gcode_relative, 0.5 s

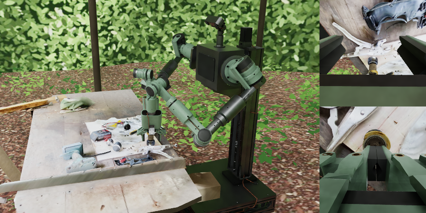R 383 6 105, -1 -1 -100, 65 -76 0, 0. L 457 232 151, -12 -38 -92, 95 -31 0, 70. Camera 943 1676 888, -32 -88 -34, -94 35 0

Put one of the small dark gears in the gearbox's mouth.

T1 G91 G1 X0.9 Y-0.5 Z-0.1 A-0.4 B0.2 C-0.1 S19.0
T2 G91 G1 X0.0 Y0.0 Z0.0 A0.0 B0.0 C0.0 S70.9
